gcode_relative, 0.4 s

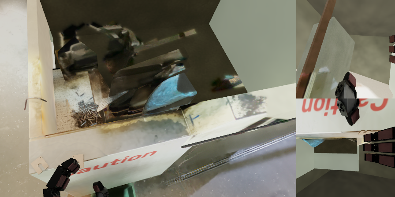R 406 -61 17, 61 24 -76, 66 37 65, 67, tips -28 89 164, -20 159 185, -23 183 161, -21 203 134. L 355 488 87, 79 1 -61, -61 -2 -79, 122, tips -34 -91 164, 69 -223 214, 64 -250 188, 61 -267 155. Camera 289 -115 700, 44 -25 -86, -26 -95 14

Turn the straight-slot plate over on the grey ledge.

T1 G91 G1 X-13.1 Y4.7 Z-8.7 A0.0 B0.0 C1.3 S60.0
T1 M100 (thumb) 1.1 0.6 -0.5
T1 M100 (index) -3.8 -6.7 -6.0
T1 M100 (middle) -4.8 -7.4 -6.1
T1 M100 (ring) -4.7 -7.4 -5.6
